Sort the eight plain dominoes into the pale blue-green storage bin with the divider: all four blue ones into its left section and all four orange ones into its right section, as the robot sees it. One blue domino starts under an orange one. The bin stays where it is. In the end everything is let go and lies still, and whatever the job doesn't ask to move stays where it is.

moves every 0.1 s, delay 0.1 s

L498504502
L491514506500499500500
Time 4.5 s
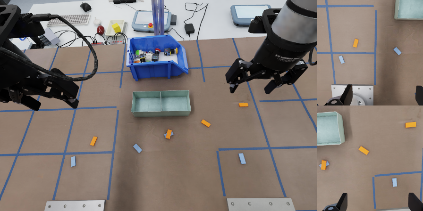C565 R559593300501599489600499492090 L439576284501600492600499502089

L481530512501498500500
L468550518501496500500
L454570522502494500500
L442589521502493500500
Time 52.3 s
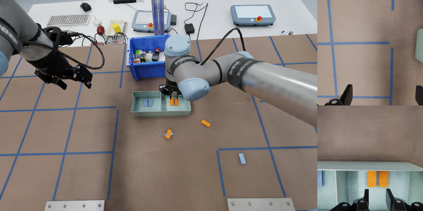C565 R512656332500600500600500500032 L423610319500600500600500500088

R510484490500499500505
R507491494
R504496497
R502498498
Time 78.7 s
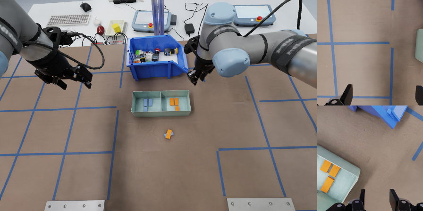C565 R539646345500600500583500555040 L423610319500600500600500500088

R489565490499458500500
R489563488499459500500
R491556487499463500500
R492543489500471500500
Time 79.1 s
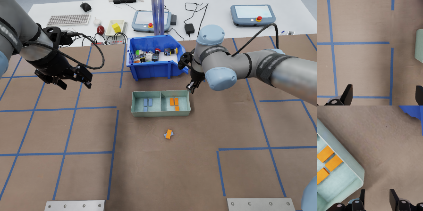C565 R537660343500600500563500577040 L423610319500600500600500500088

R495529492500481500500
R496517495500489500500
R497509497500494500500
R498504498
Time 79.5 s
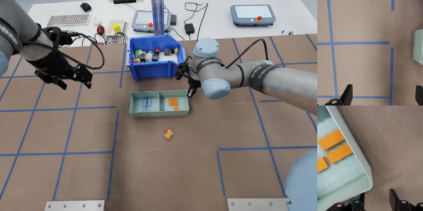C565 R536668341500600500548500588040 L423610319500600500600500500088

R498502498
R499501498
R499501498
R499501498
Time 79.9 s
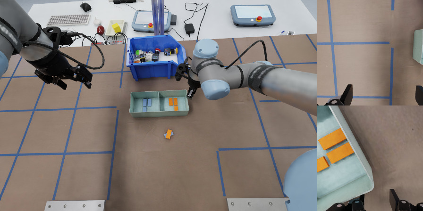C565 R536668341500600500546500589040 L423610319500600500600500500088

R499501498
R502496498
R505491499
R508478498
R510466497
R503448487500509500500
R496434477500517500500
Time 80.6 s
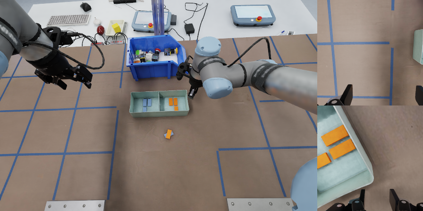C565 R538663340500600499546500589040 L423610319500600500600500500088

R481431462500525500500
R468433450501530500500
R471451457501524500500
R474465464500519500500
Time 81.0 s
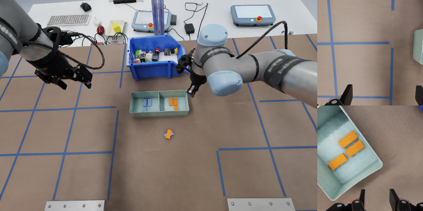C565 R533648331500600499564500577040 L423610319500600500600500500088

R480476472500514500500
R483482478500512500500
R484484480500511500500
R485486482500510500500
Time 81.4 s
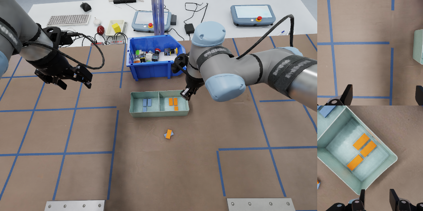C565 R528642325500600499573500569040 L423610319500600500600500500088

R486487483500509500500
R488488484500508500500
R489489486500507500500
R491491489500506500500
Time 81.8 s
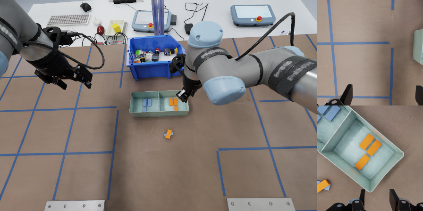C565 R525640321500600499578500563040 L423610319500600500600500500088

R492491490500505500500
R492492490500505500500
R492492490501505500500
R493492491501505500500
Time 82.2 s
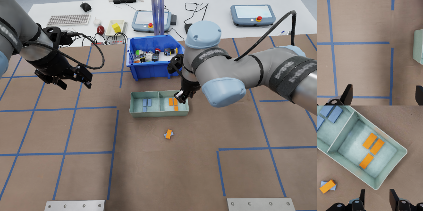C565 R524638319500600499580500559040 L423610319500600500600500500088

R493493491501505500500
R494493492500505500500
R495494493500504500500
R495494493500504500500
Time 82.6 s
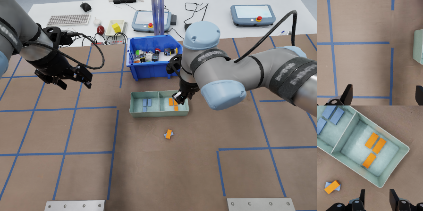C565 R522637317500600500583500556040 L423610319500600500600500500088

R495495494500503500500
R496495494500503500500
R496495495
R496495495500503500500
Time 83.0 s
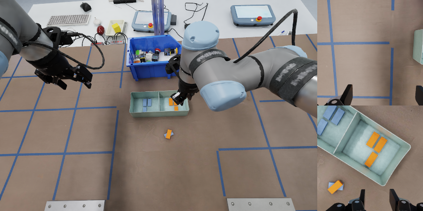C565 R521636316500600499584500554040 L423610319500600500600500500088

R496496495
R497496496
R496494494500504500500
R495493492500506500500
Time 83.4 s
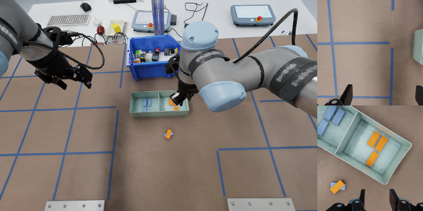C565 R521635315500600499586500552040 L423610319500600500600500500088

R495494493500505500500
R496495494500504500500
R497496496
R498497497
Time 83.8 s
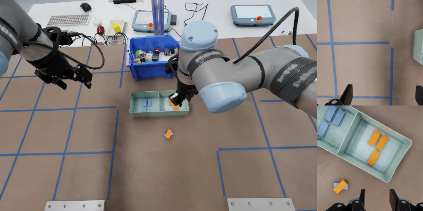C565 R520634314500600499588500548040 L423610319500600500600500500088

R499498498
R499498499
R499498499
hold
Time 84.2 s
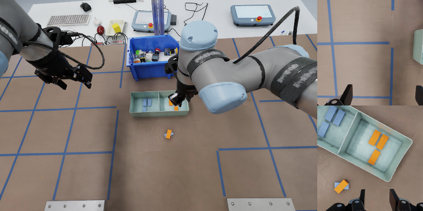C565 R519634313500600499588500548040 L423610319500600500600500500088

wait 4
R499502500500501500500
R496507497500504500500
R492515493500509500500
R487525488500515500500
R483536482500521500500
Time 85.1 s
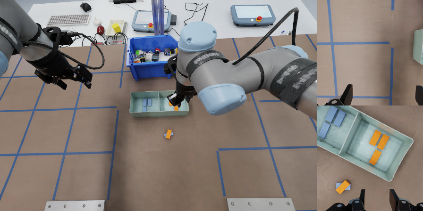C565 R518635313500600500590500544040 L423610319500600500600500500088

R479544477500526499500
R477550472500530499500
R476553468500533499500
R476555464500535500500
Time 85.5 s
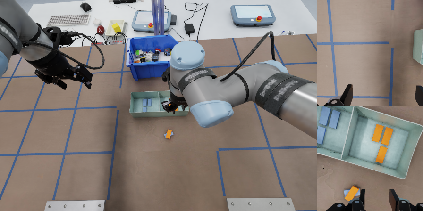C565 R514644308500600500597500526040 L423610319500600500600500500088

R477555462500535500500
R479553461500534500500
R482548462500532500500
R485542465500528500500
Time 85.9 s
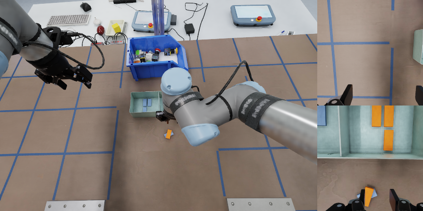C565 R507658298500600500600500494040 L423610319500600500600500500088

R488535470500524500500
R492526477500518500500
R495518485500511500500
R498511491499506500500
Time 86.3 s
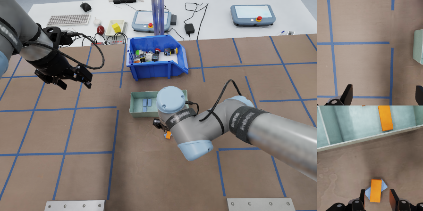C565 R504665292500600500597500476040 L423610319500600500600500500088

R499507495499503500500
R500505497
R500503498
R500503498
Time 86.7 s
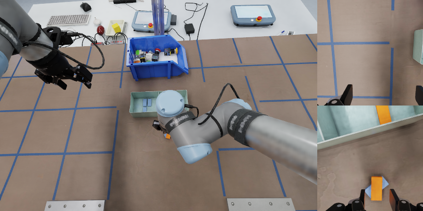C565 R504666291500600500596500473040 L423610319500600500600500500088

R500502499
hold
hold
hold
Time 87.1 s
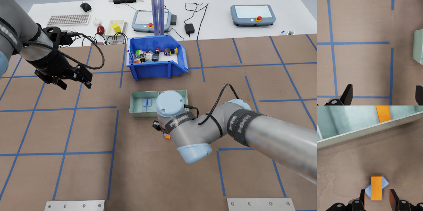C565 R504667290500600500596500473040 L423610319500600500600500500088

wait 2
R500505500
R500511500
R500515500
R500518500
R500515500
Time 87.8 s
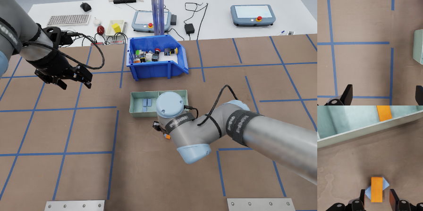C565 R504670290500600500596500473040 L423610319500600500600500500088

R500512500
R500508500
R500505500
R501502500500500499460
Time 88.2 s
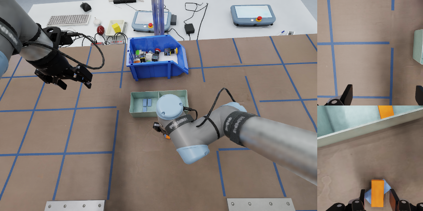C565 R504672290500600500596500473040 L423610319500600500600500500088

R501501500500500499460
R501500500500500500460
R500500500
R500494500500499500471
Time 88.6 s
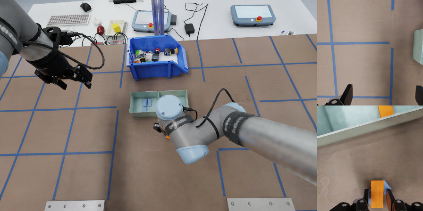C565 R504673290500600500596500473018 L423610319500600500600500500088

R500489500500498500482
R500472503500495500482
R499455507501492500482
R499442521501490500490
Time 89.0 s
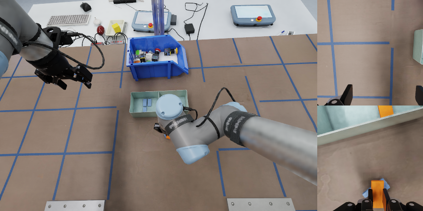C565 R504669290501600499597499475018 L423610319500600500600500500088

R499434533501489500490
R499435548501488500490
R500439560501488500490
R500444566500488501490
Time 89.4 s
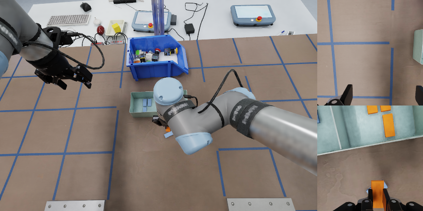C565 R504655299501600500599499485018 L423610319500600500600500500088

R500449569500487501490
R500458562500488500490
R500464555500489500490
R500473542500491500490
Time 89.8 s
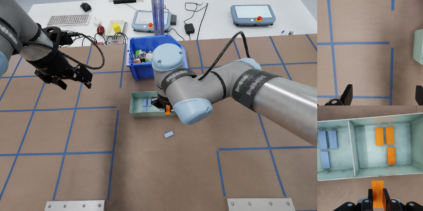C565 R504643314500600500600500495018 L423610319500600500600500500088

R501480532500493500490
R501487520500496500490
R501492512
R501495507
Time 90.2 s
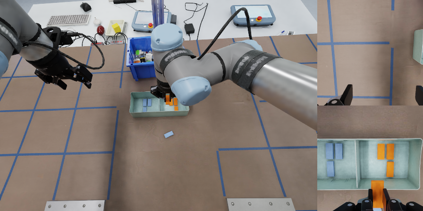C565 R504639321500600500600500501018 L423610319500600500600500500088

R501497504
R501498503
R500499502
hold
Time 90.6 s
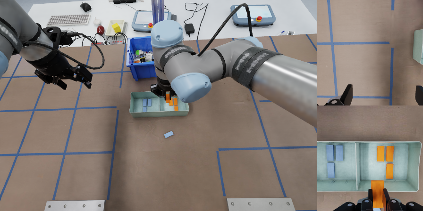C565 R504638322500600500600500501018 L423610319500600500600500500088

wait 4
R501510500
R503536503
R506567504
R510594502
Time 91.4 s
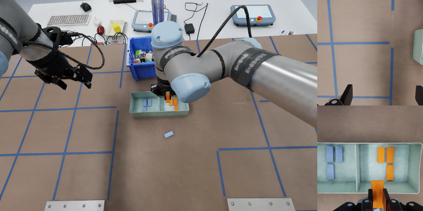C565 R504643323500600500600500501018 L423610319500600500600500500088

R513605499
R513593496
R510566495
R507541495
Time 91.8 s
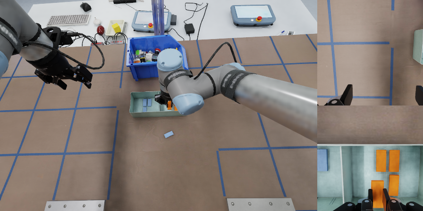C565 R507666323500600500600500501018 L423610319500600500600500500088

R504522496
R502511498
R501505499
R501503499
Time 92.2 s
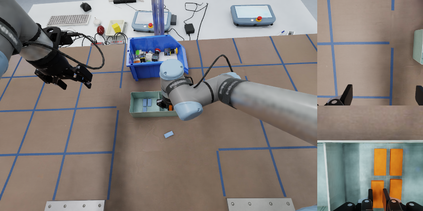C565 R507671322500600500600500501018 L423610319500600500600500500088

hold
hold
hold
hold
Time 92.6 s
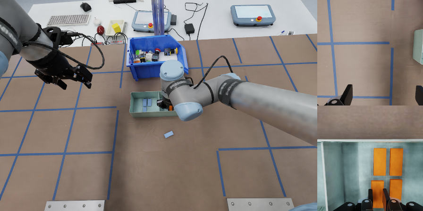C565 R508671322500600500600500501018 L423610319500600500600500500088

hold
R500499500500499500514
R500499500500499500511
R500499500500499500511
R500498500500500500511
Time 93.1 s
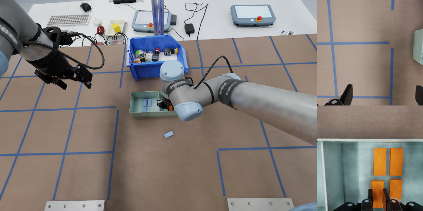C565 R508672322500600500600500501019 L423610319500600500600500500088

R500486500500500500510
R499473501
R499451497
R498434493
